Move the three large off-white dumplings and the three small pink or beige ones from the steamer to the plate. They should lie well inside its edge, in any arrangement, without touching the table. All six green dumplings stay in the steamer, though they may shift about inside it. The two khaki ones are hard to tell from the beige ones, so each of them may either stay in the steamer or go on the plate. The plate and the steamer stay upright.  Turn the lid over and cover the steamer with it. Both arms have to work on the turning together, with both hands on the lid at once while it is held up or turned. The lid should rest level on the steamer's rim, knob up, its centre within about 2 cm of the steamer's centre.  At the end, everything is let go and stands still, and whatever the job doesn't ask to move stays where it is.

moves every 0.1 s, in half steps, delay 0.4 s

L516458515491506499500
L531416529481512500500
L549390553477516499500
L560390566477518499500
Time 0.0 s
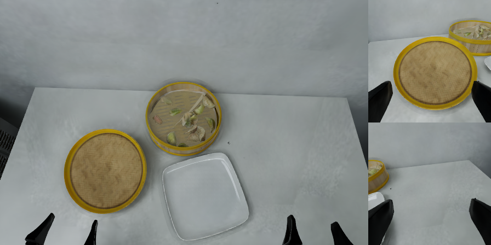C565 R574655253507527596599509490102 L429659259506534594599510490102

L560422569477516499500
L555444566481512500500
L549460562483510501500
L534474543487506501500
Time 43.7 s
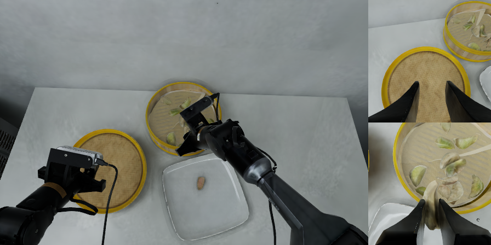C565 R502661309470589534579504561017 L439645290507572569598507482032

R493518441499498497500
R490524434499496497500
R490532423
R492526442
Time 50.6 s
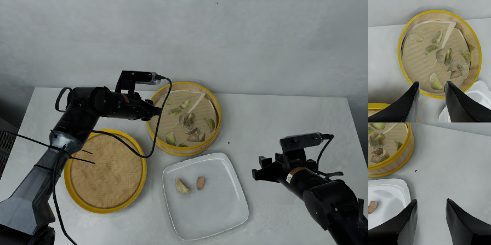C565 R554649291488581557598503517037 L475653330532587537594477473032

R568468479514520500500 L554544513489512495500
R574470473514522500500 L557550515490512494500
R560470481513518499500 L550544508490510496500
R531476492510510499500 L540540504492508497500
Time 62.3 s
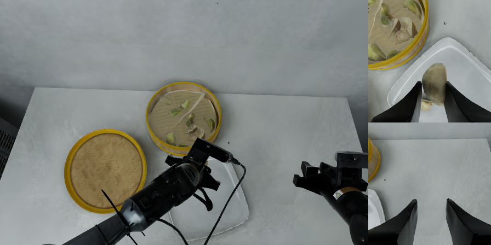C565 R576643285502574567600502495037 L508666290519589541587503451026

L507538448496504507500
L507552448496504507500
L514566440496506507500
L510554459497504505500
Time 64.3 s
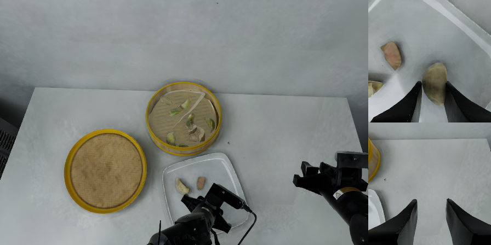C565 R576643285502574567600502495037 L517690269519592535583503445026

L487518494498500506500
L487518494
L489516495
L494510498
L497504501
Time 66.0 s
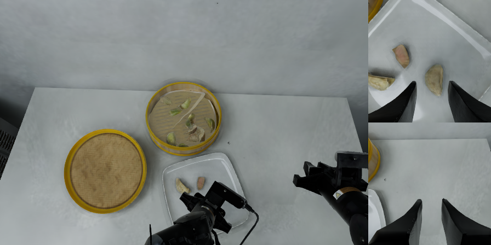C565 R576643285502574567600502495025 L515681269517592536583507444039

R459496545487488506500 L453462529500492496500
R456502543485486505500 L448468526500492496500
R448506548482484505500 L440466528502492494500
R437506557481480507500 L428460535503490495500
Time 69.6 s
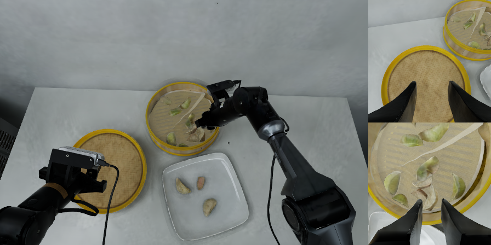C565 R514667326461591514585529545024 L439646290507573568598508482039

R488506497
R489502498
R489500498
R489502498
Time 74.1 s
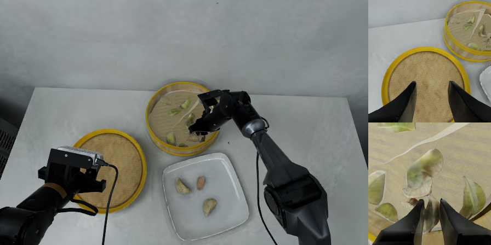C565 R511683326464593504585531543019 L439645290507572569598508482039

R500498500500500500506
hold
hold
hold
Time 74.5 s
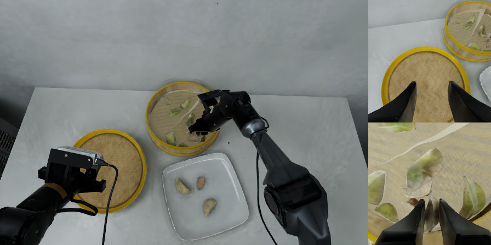C565 R511683326464593504585531543018 L439645290507572569598508482039

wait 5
R500474500503500502500
R500448500508500505500
R500426500520502498500
R498414499529504492500
R490418494536506488500
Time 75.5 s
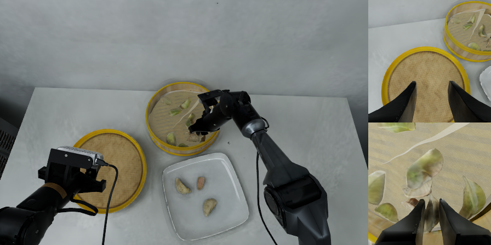C565 R511683326464593504585531543018 L439645290507572569598508482039

R480424487537508486500
R477448483531508489500
R479470484523506493500
R484486488517506496500
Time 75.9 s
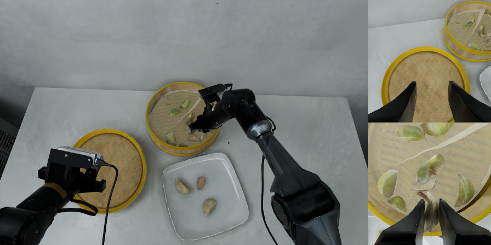C565 R511672325467593514585524547018 L439645290507572569598508482039

R488492492513504499500
R487492494511504498500
R487490494511504498500
R486488491510504499500
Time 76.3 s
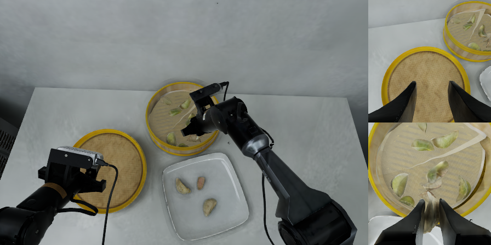C565 R507663321474592529587510548018 L439645290507572569598508482039

R488490492510504499500
R492492497508502503500
R494494501505502503500
R496496502
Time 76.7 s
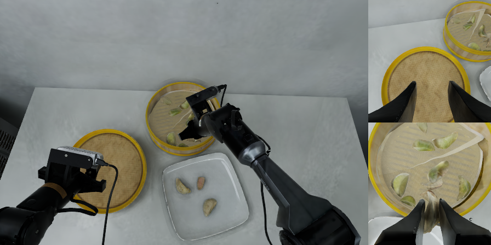C565 R506663320477591534588505547018 L439645290507572569598508482039

R496496502
R498496503
R497496505
R498496503
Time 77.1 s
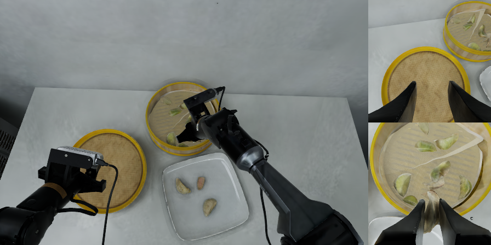C565 R505662319478591536588503547018 L439645290507572569598508482039

hold
hold
hold
hold
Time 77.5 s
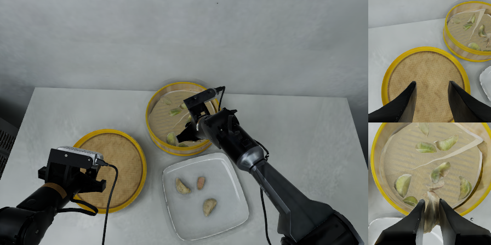C565 R505662319477590537588503547018 L439645290507572569598508482039

R516502475495500497500
R532504449492498495500
R538504441490496494500
R541506436488496492500
R543508432488494492500
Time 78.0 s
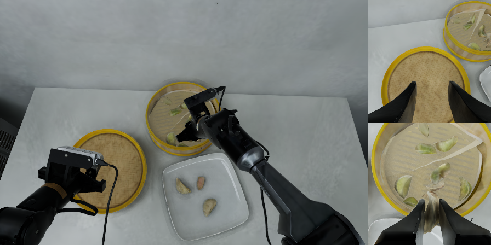C565 R505662318477590537588503547018 L439645290507572569598508482039

R542510437488496492500
R542522437485496493500
R545530436484496492500
R542532441485496493500
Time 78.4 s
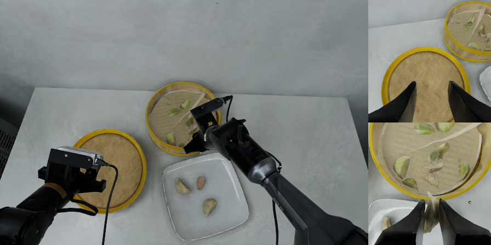C565 R510662309480592533588503547018 L439645290507572569598508482039

R534548453485496493500
R529564462485494493500
R522564473487496494500
R512564484492496495500
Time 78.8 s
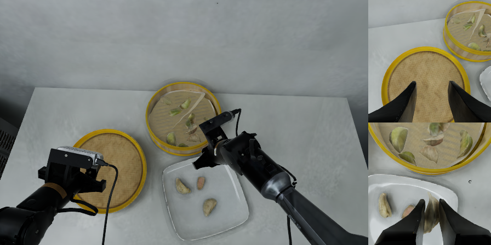C565 R517664298483595526587502549018 L439645290507572569598507482039

R507562493493498496500
R504558498493498496500
R504552498494498498500
R504544498494498498500
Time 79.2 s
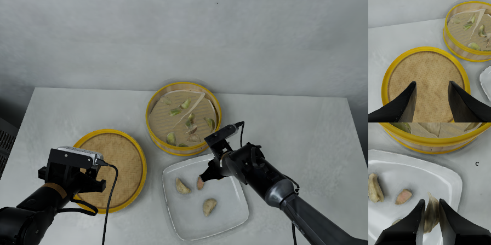C565 R521672292486597519586503551018 L439645290507572569598507482039

R504538498495498497500
R503532499
R504530498
R504530498
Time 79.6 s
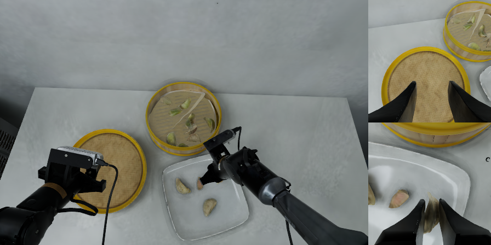C565 R522680292487598517586503551018 L439645290507572569598507482039

R504530498
R504528498
R504522498
R505518496
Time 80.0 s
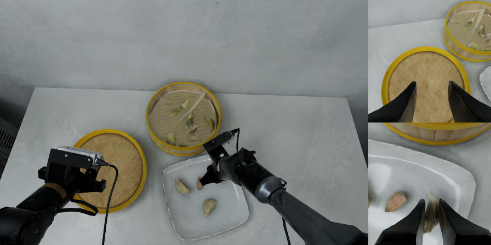C565 R522683292487598517586503551018 L439645290507572569598507482039

R505514496
R505514496
R505512496
R504512498
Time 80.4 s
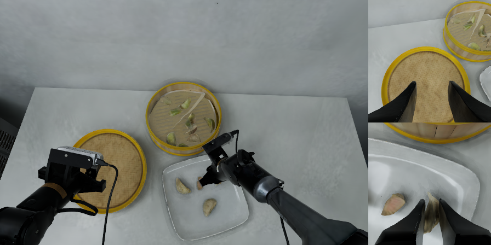C565 R521686292487598517586503552018 L439645290507572569598507482039

R504510498
R504506498
R503502499
hold
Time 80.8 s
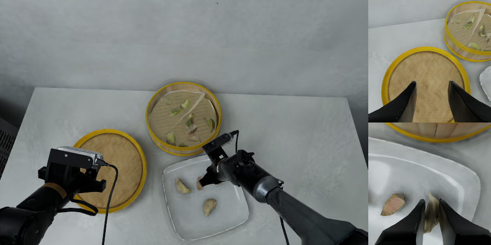C565 R522687291487598516586503551018 L439645290507572569598507482039

hold
R503456499501496503525
R503410499500492504525
R493376515500484512515
R480362528503478518500
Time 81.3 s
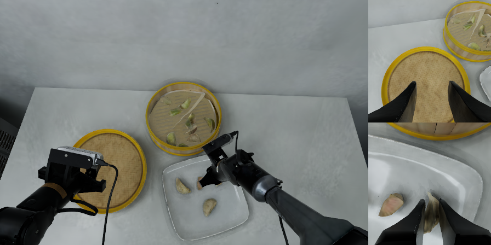C565 R522687291487598516586503551018 L439645290507572569598507482039

R468396546503476518500
R461432561504478517500
R459458564500480514500
R457482568499480513500
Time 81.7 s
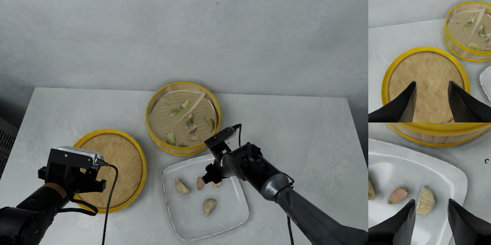C565 R522675293484598514583505556042 L439645290507572569598507482039

R456494569499480513500
R458498566500482514500
R468498546500486512500
R475504536499488509500
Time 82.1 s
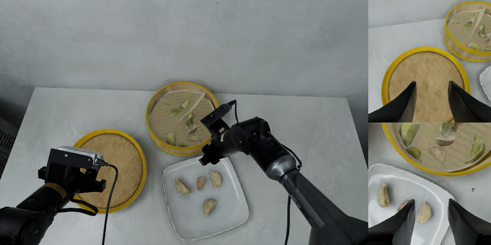C565 R517664304474595514575511565042 L439645290507572569598507482039

R479508529500490507500
R480510528500492507500
R483510523500492507500
R484506518501494506500
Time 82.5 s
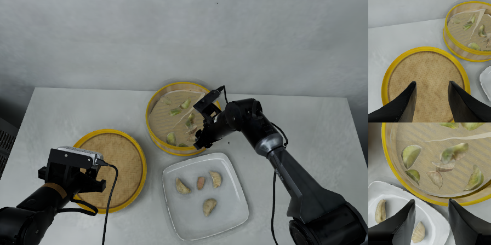C565 R511665314467594511568516572042 L439645290507572569598507482039

R486502515501494506500
R487500513501496506500
R487498513501496506500
R487498513500496504500
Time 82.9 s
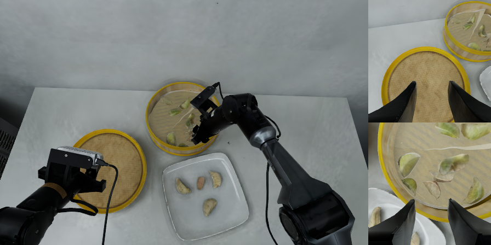C565 R509669319464593509564518574042 L439645290507572569598507482039

R488498511500496504500
R491496506
R493494503
R494490501
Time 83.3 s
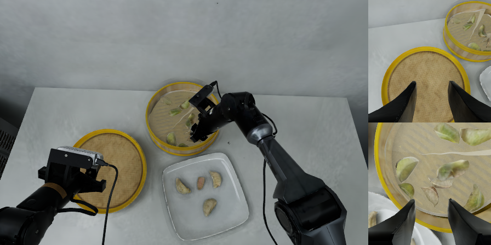C565 R508671321462592508562519576042 L439645290507572569598507482039

R493488500
R496488500
R496490500
R496492500
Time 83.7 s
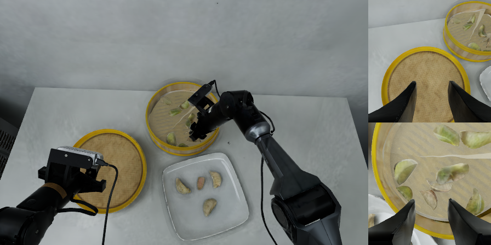C565 R507672322462592508562519576042 L439645290507572569598507482039

R496494500
R498496499
hold
hold
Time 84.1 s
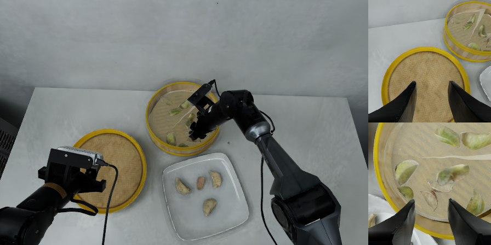C565 R507671322461592507561520576042 L439645290507572569598507482039

R497520501497500498495
R496538500492500495495
R496538500492500495492
R498542496492500495492
R499540494493500496493
R500536496493500496500
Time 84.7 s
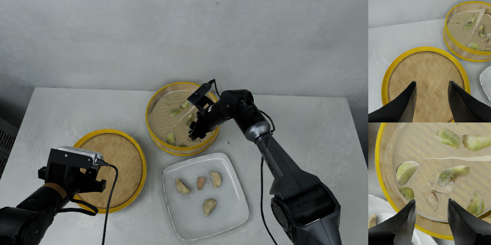C565 R507671323461592507561520576040 L439645290507572569598507482039

R500534496494502494500
R499528494496502495500
R499522497
R498522499
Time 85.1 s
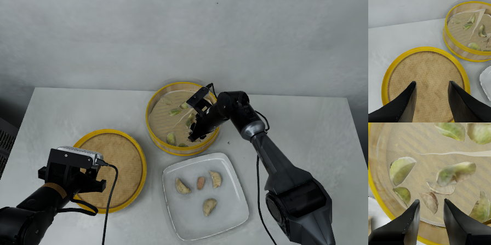C565 R507678322462593502561523576029 L439645290507572569598507482039

R498528499498500496500
R498532499496500495500
R498528499
R498518499
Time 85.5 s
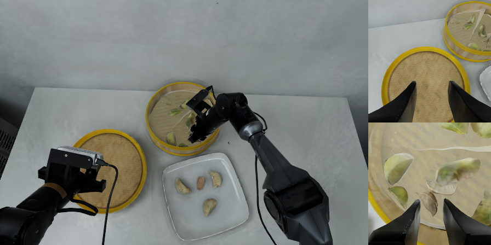C565 R507680322463593501561523575029 L439645290507572569598507482039

R498508499
R497506501
R497506501
R497506501
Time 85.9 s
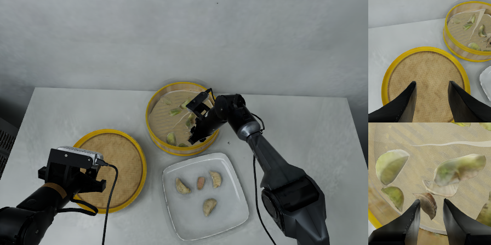C565 R507684322464593499562524575029 L439645290507572569598507482039

R498504499
hold
hold
hold
hold
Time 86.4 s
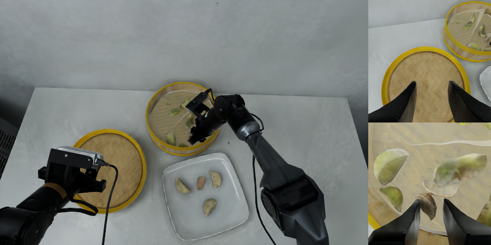C565 R507684322465594499562524575029 L439645290507572569598507482039

R500502500500502500495
R499502502500502500495
R500502500500500500492
R500502500500500500492
R500500500500500500492
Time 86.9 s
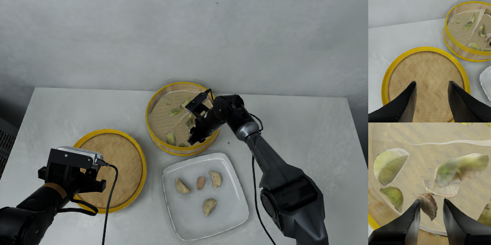C565 R507684322465594499562523575027 L439645290507572569598507482039

R503500499500500500492
R501500498500500500493
R501502498500500500494
R501502498500500500494
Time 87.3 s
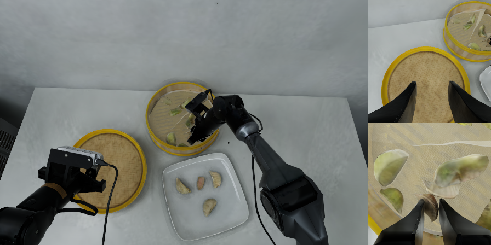C565 R507684322465594500562523575018 L439645290507572569598507482039

R500502500500500500495
R500502500500500500506
hold
hold
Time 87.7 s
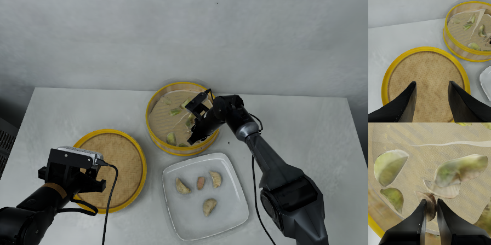C565 R507684322465594500562523575013 L439645290507572569598507482039

hold
hold
R500474500503500502500
R501450498508500505500
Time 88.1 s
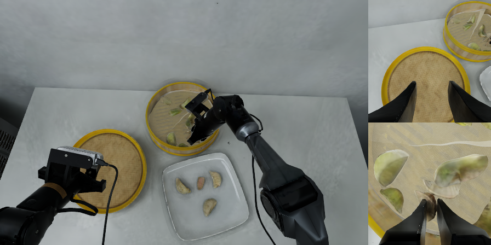C565 R507684322465594500562523575013 L439645290507572569598507482039

R500416500523502505500
R498388503535502505500
R490376496544502505500
R484378485547502504500
R485416486532502502500
R490452496518502502500
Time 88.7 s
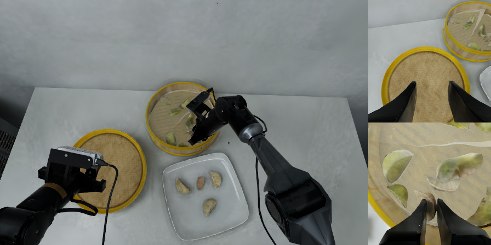C565 R507679321464593505563520575013 L439645290507572569598507482039

R497478501506502502500
R503488502
R501486503
R501484503
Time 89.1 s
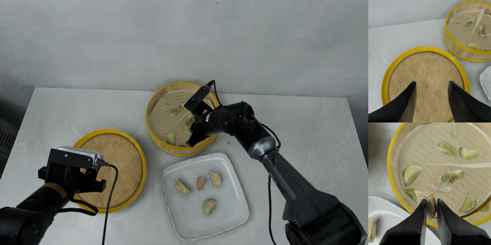C565 R505662319463589525562504578013 L439645290507572569598507482039

R501486503
R501488503
R501492503
R501494503
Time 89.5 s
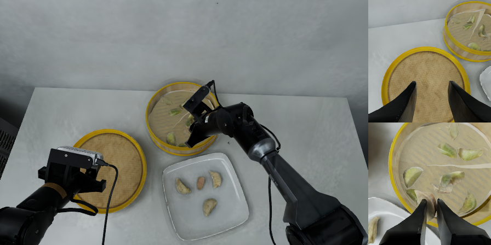C565 R505663318463589525563504578013 L439645290507572569598507482039

R501496503
hold
hold
hold
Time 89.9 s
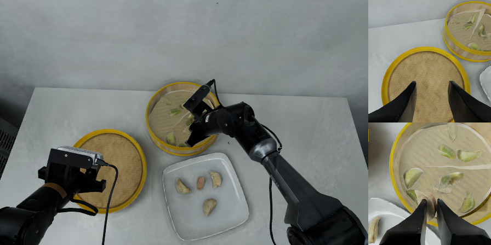C565 R505661318463589526563504578013 L439645290507572569598507482039

hold
R515504472499500497500
R528506444496500495500
R537508426494500494500
R526508448
R524508447498498496500
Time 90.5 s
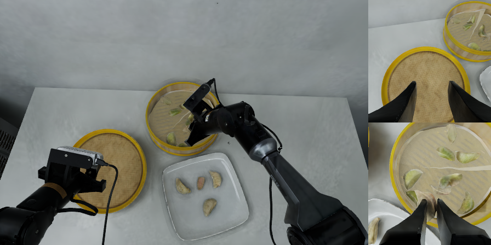C565 R505661318463589527563503578013 L439645290507572569598507482039

R530508438499498494500
R536510425497498493500
R524510444
R524512444498498496500
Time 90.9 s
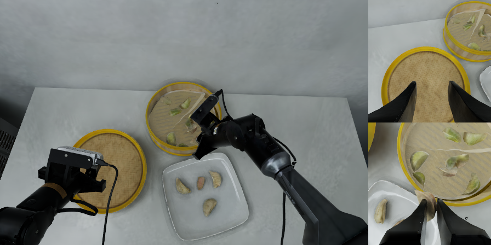C565 R510661308465591524563504577013 L439645290507572569598507482039

R526514436496498495500
R532516423494498494500
R522512443496498495500
R522518443496498495500
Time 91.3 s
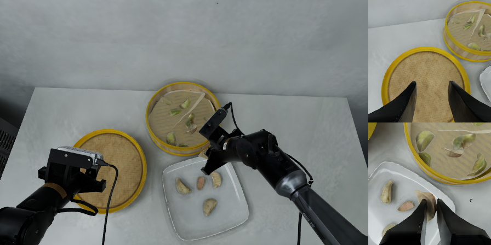C565 R516661298468592523564503577013 L439645290507572569598507482039

R525526438496498495500
R531534425494498494500
R521526445496498495500
R519538451498498496500
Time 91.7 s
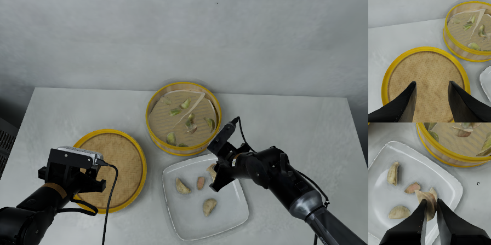C565 R521662288470593520563503577013 L439645290507572569598507482039

R518552452498498496500
R523566446495498492500
R515548462496498495500
R507550478
